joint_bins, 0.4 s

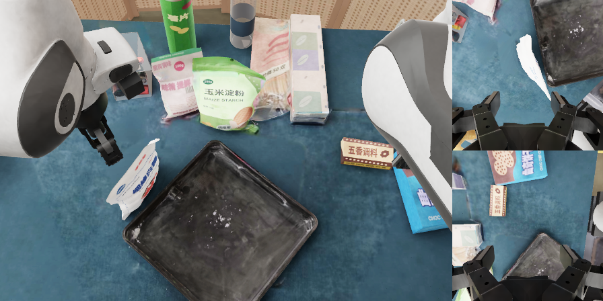R joints 1 -40 0 -154 0 113 45, 328 -245 304, -1 1 -100, -100 -1 1, 85. L joints 3 -41 -12 -160 -8 120 5, 317 199 259, 0 1 -100, -79 -62 -1, 66. Camera 41 -11 853, 41 2 -91, 5 -100 0

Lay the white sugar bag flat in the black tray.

128 128 128 128 128 128 128 255 130 130 116 123 119 136 97 199
